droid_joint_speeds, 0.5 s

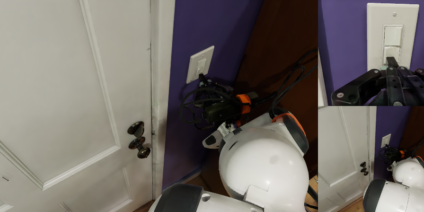R joints -38 12 -4 -135 130 112 25, 588 -300 80, 100 6 -1, 6 -100 0, 1. Camera 117 4 780, 50 -18 -84, -32 -95 2

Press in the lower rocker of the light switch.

[0.00, 0.02, 0.04, 0.04, 0.03, 0.03, -0.01, 1.00]
